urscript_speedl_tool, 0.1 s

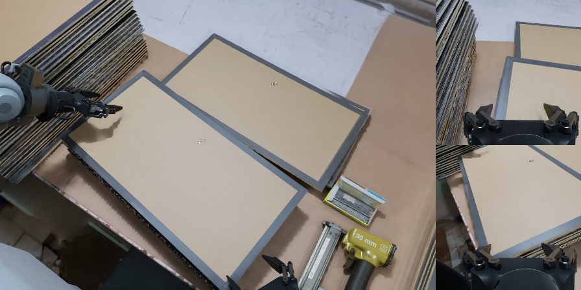R 61 696 91, -45 69 56, 86 18 48, 89. L -290 692 510, 47 70 53, 82 -12 -57, 89. Camera 823, 0 88 48, 100 0 0

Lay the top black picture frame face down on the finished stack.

speedl(in_tool([0.001, 0.000, -0.007, 0.00, 0.00, 0.00]), a=5) # right
rq_move(0) # right
speedl(in_tool([0.000, 0.000, 0.000, 0.00, 0.00, 0.00]), a=5) # left
rq_move(0) # left
